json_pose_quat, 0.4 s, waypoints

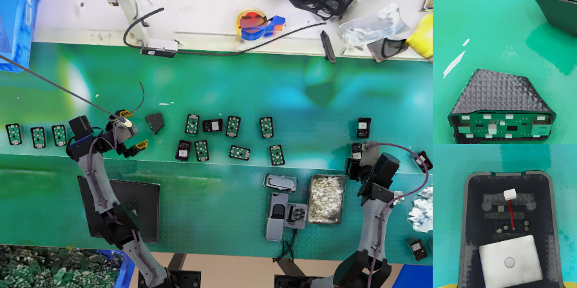R 436 -378 51, 46 -1 -89, -1 -100 0, 44. L 505 354 74, 45 -72 -53, -85 -52 -1, 91. Camera 374 98 1489, 7 0 -100, 5 -100 1
{"right": {"position": [0.436, -0.378, 0.051], "rotation": [0.003, 0.972, -0.006, 0.234], "gripper": 0.044}, "left": {"position": [0.505, 0.354, 0.074], "rotation": [0.234, 0.761, -0.431, 0.426], "gripper": 0.091}}

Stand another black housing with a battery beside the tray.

{"right": {"position": [0.434, -0.374, 0.050], "rotation": [-0.004, 0.972, -0.003, 0.233], "gripper": 0.029}, "left": {"position": [0.504, 0.346, 0.068], "rotation": [0.255, 0.755, -0.423, 0.431], "gripper": 0.092}}
